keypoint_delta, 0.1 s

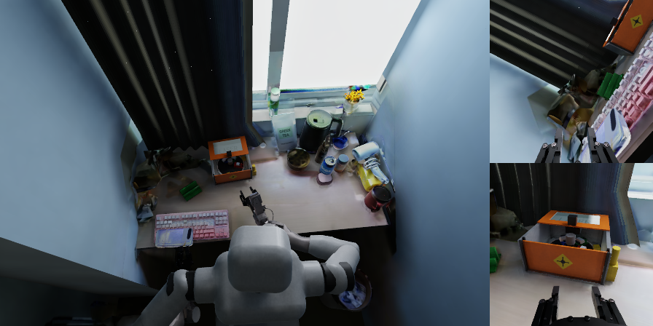R -19 1240 553, -39 24 89, 92 0 40, 44. L -293 1231 276, -9 -20 97, 42 88 22, 33. Camera 1335, -2 87 50, 100 2 0

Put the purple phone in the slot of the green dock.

R500500500496500498504500501 L450520483516522500534504507
